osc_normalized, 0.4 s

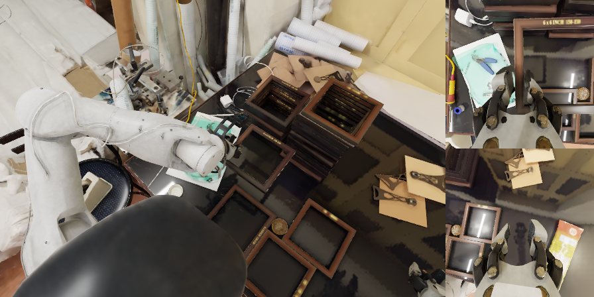R 451 -436 190, 70 9 -71, 13 -99 0, 38. L 490 137 145, 65 -3 -76, -4 -100 1, 18. Camera 148 -67 836, 39 29 -87, 59 -80 0

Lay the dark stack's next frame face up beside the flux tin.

[0.000, 0.000, 0.000, 0.000, 0.000, 0.000, 0.33, 0.060, -0.323, -0.171, -0.001, 0.001, -0.012, 1.00]
